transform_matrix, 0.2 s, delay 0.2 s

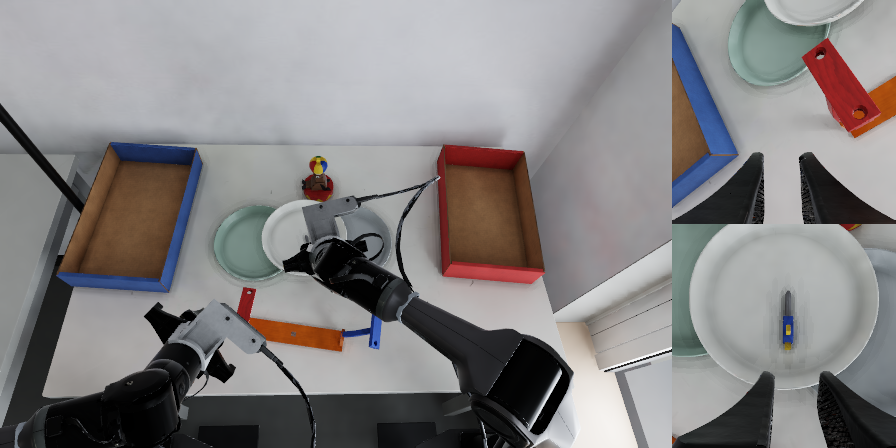R 330 9 129, 46 16 -88, 30 -95 -2, 27. L 183 184 188, 65 1 -76, -52 -73 -45, 22. Camera -3 1 850, 48 -3 -87, 1 -100 3
right matrix: 0.837 0.303 0.455 0.330 0.256 -0.953 0.163 0.009 0.483 -0.020 -0.875 0.129; gripper: 0.027
left matrix: 0.559 -0.517 0.648 0.183 -0.685 -0.729 0.009 0.184 0.468 -0.449 -0.761 0.188; gripper: 0.022

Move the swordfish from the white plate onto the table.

right matrix: 0.828 0.304 0.471 0.359 0.259 -0.953 0.159 0.021 0.497 -0.010 -0.868 0.086; gripper: 0.028
left matrix: 0.529 -0.526 0.666 0.187 -0.675 -0.736 -0.045 0.175 0.514 -0.426 -0.744 0.198
